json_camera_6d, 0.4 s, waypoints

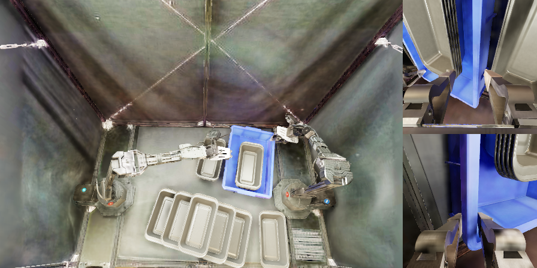R 401 34 1276, -49 25 84, -85 -36 -39, 18. L 124 113 1174, 55 12 83, -84 6 54, 41. Camera 1239, 1 -44 -90
{"right": {"position": [0.401, 0.034, 1.276], "rotation": [-0.208, 0.900, -0.384, -0.849, -0.361, -0.385], "gripper": 0.018}, "left": {"position": [0.124, 0.113, 1.174], "rotation": [-0.016, 0.991, -0.130, -0.837, 0.057, 0.544], "gripper": 0.041}}

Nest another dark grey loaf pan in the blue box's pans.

{"right": {"position": [0.401, 0.034, 1.276], "rotation": [-0.208, 0.902, -0.379, -0.853, -0.357, -0.382], "gripper": 0.000}, "left": {"position": [0.011, 0.107, 1.197], "rotation": [-0.003, 0.993, -0.121, -0.826, 0.066, 0.559], "gripper": 0.042}}
